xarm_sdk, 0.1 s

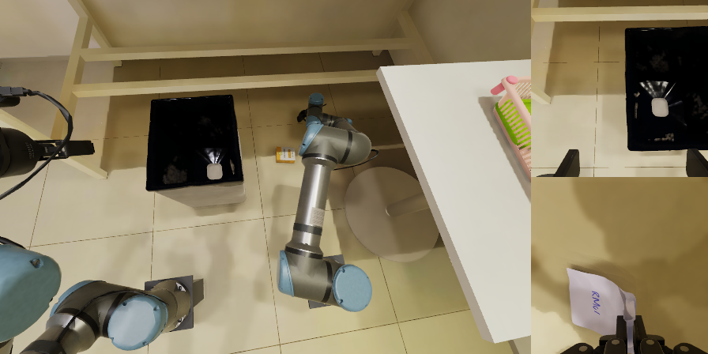R 761 -459 -654, -16 -13 -98, 65 -76 -1, 8. L 373 345 80, 49 0 -87, 0 -100 -1, 88. Camera 112 -12 512, 34 -10 -93, -13 -99 6
right.set_servo_cartesian([761.4, -459.0, -654.2, -179.5, 12.1, 41.0])
right.set_gripper_position(81)
left.set_servo_cartesian([372.9, 344.8, 80.0, -179.6, -29.7, -0.3])
left.set_gripper_position(850)

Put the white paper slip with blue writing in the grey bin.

right.set_servo_cartesian([760.4, -434.7, -585.3, -181.3, 14.1, 39.5])
right.set_gripper_position(0)
